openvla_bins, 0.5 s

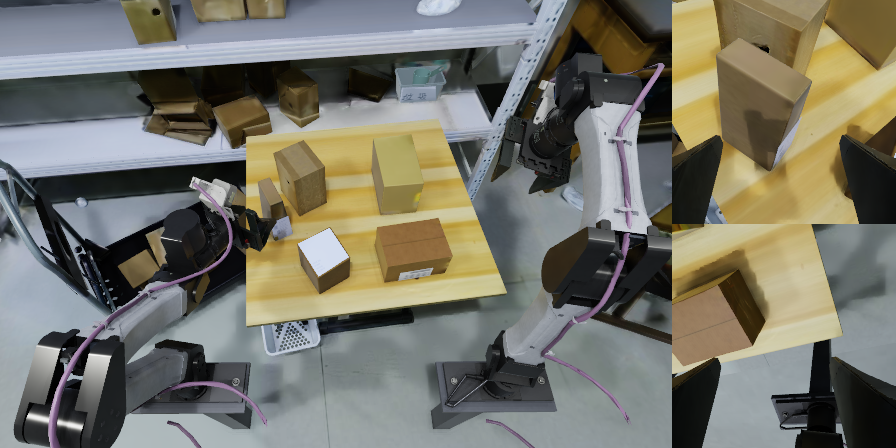R 353 -87 773, -9 24 97, 95 30 1, 77. L -175 -20 856, 51 -63 59, 86 32 -39, 84. Camera 849, 0 -55 -84

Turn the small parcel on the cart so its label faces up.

119 120 150 116 124 157 185 137 130 126 109 86 83 229
